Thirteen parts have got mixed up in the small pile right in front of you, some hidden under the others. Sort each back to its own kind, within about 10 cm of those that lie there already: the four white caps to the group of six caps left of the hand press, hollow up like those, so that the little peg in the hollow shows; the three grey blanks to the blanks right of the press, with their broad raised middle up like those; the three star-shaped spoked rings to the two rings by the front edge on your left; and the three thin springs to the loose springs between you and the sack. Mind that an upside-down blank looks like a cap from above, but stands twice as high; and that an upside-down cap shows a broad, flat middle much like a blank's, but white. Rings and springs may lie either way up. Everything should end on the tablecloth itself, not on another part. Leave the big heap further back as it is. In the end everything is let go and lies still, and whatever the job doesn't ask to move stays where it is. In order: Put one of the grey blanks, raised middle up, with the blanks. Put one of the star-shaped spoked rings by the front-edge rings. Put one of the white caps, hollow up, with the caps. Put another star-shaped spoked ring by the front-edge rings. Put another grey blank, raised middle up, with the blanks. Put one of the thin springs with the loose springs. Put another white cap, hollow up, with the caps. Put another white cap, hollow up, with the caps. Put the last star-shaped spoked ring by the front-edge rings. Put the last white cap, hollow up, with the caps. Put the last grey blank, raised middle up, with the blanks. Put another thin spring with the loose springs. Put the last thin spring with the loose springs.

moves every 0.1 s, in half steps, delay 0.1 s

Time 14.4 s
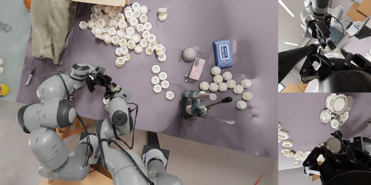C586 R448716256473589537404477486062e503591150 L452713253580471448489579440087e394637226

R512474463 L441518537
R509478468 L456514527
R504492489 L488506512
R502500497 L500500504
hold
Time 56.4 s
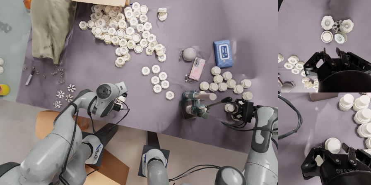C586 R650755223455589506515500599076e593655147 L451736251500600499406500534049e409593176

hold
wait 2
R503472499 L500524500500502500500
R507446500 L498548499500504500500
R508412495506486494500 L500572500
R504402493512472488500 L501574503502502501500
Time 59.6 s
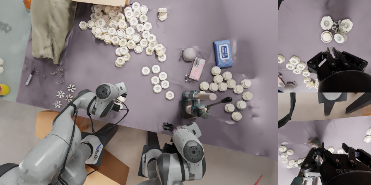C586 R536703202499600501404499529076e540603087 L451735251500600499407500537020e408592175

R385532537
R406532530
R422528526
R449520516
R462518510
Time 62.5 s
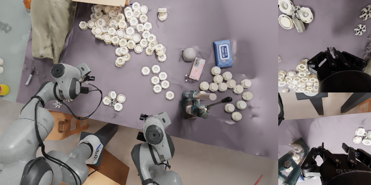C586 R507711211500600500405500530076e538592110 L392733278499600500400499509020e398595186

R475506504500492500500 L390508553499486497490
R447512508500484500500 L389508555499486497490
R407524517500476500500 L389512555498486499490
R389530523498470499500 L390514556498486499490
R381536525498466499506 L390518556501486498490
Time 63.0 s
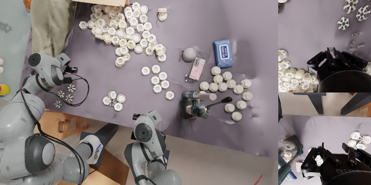C586 R491715214500600500401500513076e532590120 L362735292499600499400499494020e394603199

R384540524498466499506 L391522554501486498490
R386544524500466500506 L419548543499488497490
R387550522500466500500 L443572534499492497490
R389554523500468500500 L480576518
R394554523500468500500 L492560509
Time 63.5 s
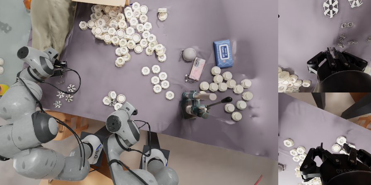C586 R461728220501600501402502480083e510589140 L342749301499600498401499485020e388616213

R412548520498474499500 L502534504
R428540516498478499500 L502526504
R452526511500484500500 L501516503501500498515
R465518508499490502500 L502506501501500498515
R486508501 L502498501501500498515
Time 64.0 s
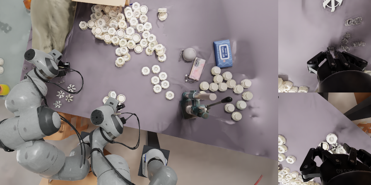C586 R445738223502600501407502462083e492594150 L342755301499600499401499485027e387620217

R496500502 L502498501501500498508
hold
R499498497
R499498497
R499496497
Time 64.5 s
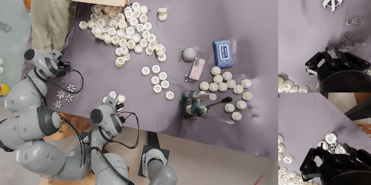C586 R444738224502600500408502462083e490595150 L342755301500600499401499485035e387620217

R501496498
hold
hold
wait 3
R500524500500506500500 L500478500
R500548500501512498500 L500454500
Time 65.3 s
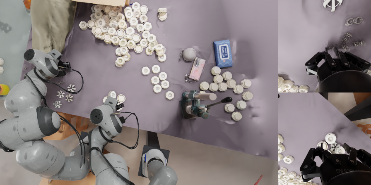C586 R444738223502600500407501464083e489596151 L343754302500600500401500485035e387618215

R500570500503512499500 L499420497
R498570503503508499500 L499404495
R498554503 L500414496
R500542504 L499430497
R498530503499500502460 L497458498
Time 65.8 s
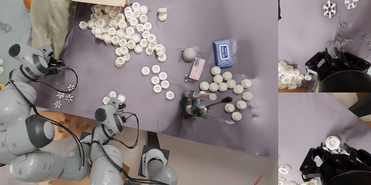C586 R445753223503600500405503469083e481601156 L343735302501600500401501486035e387611208

R499526502500500500460 L498470499
R500514504500500500460 L498488499
R497506501500500500460
R502504501500500500460
R502504501500500500460
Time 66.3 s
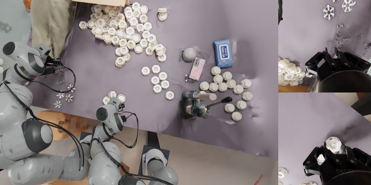C586 R444756223502600500405502469061e479603159 L343729301501600499401500486035e387608206

R502504501500500500460
R502504501
R502478501
R502452501
R501414498
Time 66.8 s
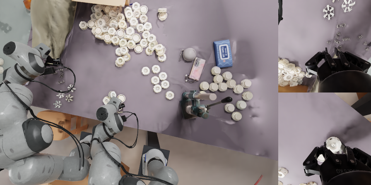C586 R444754224502600501405502469061e481601157 L343730301500600499401500485035e388608206

R501394494
R503418495
R504446498
R501482498
R498492499
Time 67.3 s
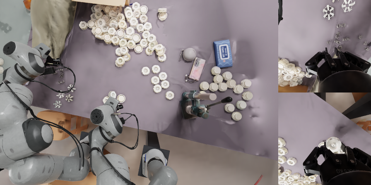C586 R445737223502600500405502469061e492594150 L343730301500600499401500485035e388608206

R498496499
R500496500
R500496500
R500496500
R498496499
R498496499500500500460
R501498498500500500460
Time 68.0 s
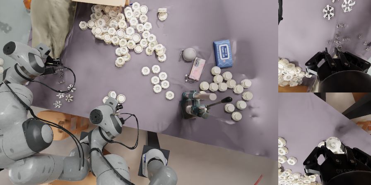C586 R444736223502600500405502469059e492594150 L343730301500600499401500485035e388608206

R503500499500500500460
hold
hold
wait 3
R528496507500504500490 L526498483499512497500
R559490514500506500490 L554496467499522495500
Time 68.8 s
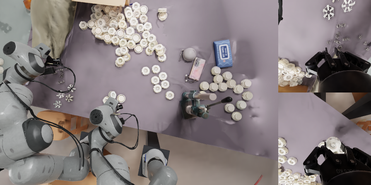C586 R446736223502600500405502470059e494593149 L344730301500600499401500489035e388607203

R607486523502510501490 L594492442501534491509
R626486526502512501490 L608490431502544489509
R634494528502512501490 L617496423503548488514
R631498530502512501490 L615498426504548489507
R629506529501514503490 L614502428506546490512
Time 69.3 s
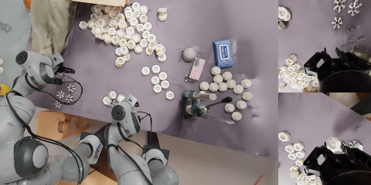C586 R474734230502600501402502480059e504591148 L368728287508600497403508523048e391598192

R633512527499514502490 L618502426505546487506
R632520529499512502490 L617504427505548487511
R628526531502512501490 L616504429507548488506
R602554528502510501490 L617508427510546487511
R576576521500508500490 L618510426510544487506
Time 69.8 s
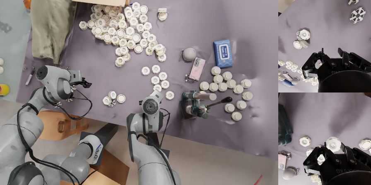C586 R511739237500600501400500493059e507593155 L402730266517598497427515567064e394592177

R532582517 L614512428510546487512
R509574512 L616512429510546487507
R494546506 L615516431511544485512
R501534503 L611518430513544487506
R500516504501500503515 L594516442512536488509
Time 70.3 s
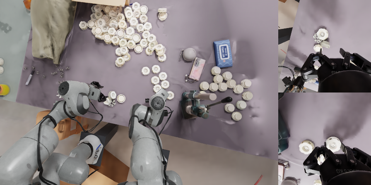C586 R515755238501600501400501495059e500600168 L429733250526597496460515590079e397589170

R498508503501500503515 L581512453511530490500
R498502503500500500515 L554508467509522493505
R499502502500500500509 L541508473506516494500
L517506487502508497500
L504502498
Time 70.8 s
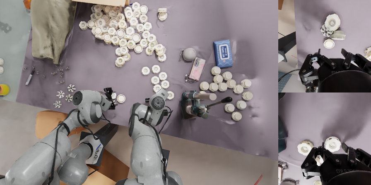C586 R515756238500600501400500495074e500601170 L445736240531595496482510598087e401589168

hold
hold
hold
hold
hold
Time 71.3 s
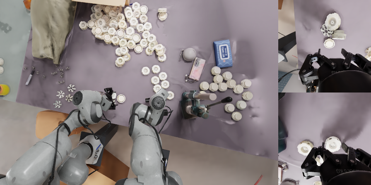C586 R515756239500600501400500495074e501600169 L446736240532595496482510598087e402590169

R500474500 L505526496510498494500
R500450500 L510552494520498489500
R499414495 L517576491522496490500
R501396491 L524576498517498491500
R502404492 L526558511510498492500
R502422492 L519550511
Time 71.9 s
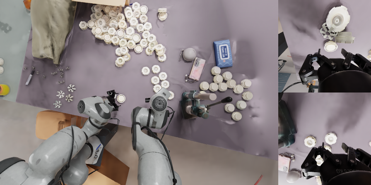C586 R515736240499600502400499495074e508593156 L450751239539592508481499598087e409594180

R501452494 L514532508502500501460
R499468495 L511524504502500501460
R500484496 L506514501502500501460
R502494497 L502504501500500500460
L499498502500498500460
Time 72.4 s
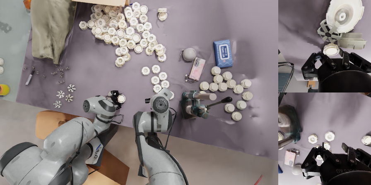C586 R515729239500600501400500495074e515590147 L452756240539592509481499598063e414599187

L498500499500498500460
L498500499500500500460
L498500499500500500460
L500474500
L500448500
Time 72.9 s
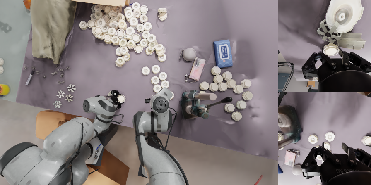C586 R515729239500600501400500495074e515590147 L452755240539592509481499598063e412597184

L499416497
L498406492
L499426495
L499450495
L499486497
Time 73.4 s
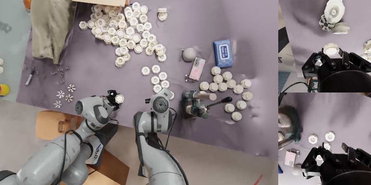C586 R515729239500600501400500495074e515590147 L452737240540591509481498598063e404590169

hold
hold
hold
R482484515504494509500 L506494510489492491490
R466468531510490518500 L509486519478486482490
R441446553522484529505 L514476536464480474490
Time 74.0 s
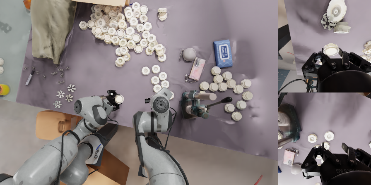C586 R513727241496600503400496492074e516589146 L453735241543590506477505597063e403590168

R428440564528480535505 L515474541454476471490
R415440573533480538507 L522472545448476470490
R415444578534480536500 L521472547446476470490
R417452579536480533505 L522474545444478474490
R417460579536480533500 L522474545444480474490
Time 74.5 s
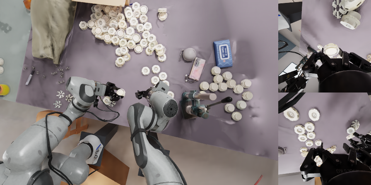C586 R491710259461588528410470468082e516589144 L458727252568570480463557573063e401595184

R430470572533486526500 L524474546442482475490
R440478562529488522500 L523474548440484476490
R460488541520492514500 L523474551438486480490
R471492529515496511500 L523476551438490480490
R491500516507498504500 L523476551438494480490
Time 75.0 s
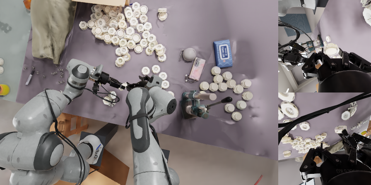C586 R477704272444572540420464453084e508591150 L463721261583541462469590530063e400607204

R496502507 L523476551437496481490
R501504503 L521480554437498484490
L522480553437500484490
L519482546448504486490
L518486541457506486490
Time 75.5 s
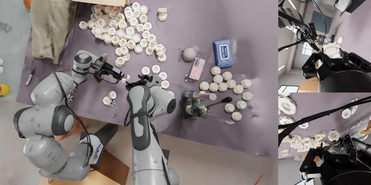C586 R476704273442571541421463451084e507591151 L468716273588502452483595474063e397629222

L512486530470504492490
L510490522478502494490
L503494511489502498490
L501494505
hold
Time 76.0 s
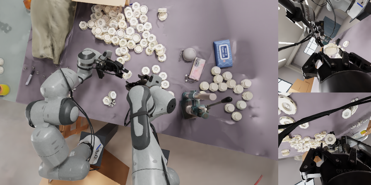C586 R476704273443571541421464451084e506592152 L471714279586487450487588455063e396642228

hold
hold
R484522511497500498500
R468544523493500496500
R458558531495500497500
R464548530
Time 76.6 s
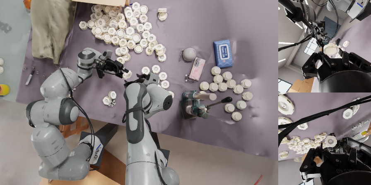C586 R472710275444573539420464452084e501594156 L471714279586487450487588455063e396642228

R476528521501500503460
R485518514499498502460
R490510508500500500460
R496502502500500500460
R500496500500500500460
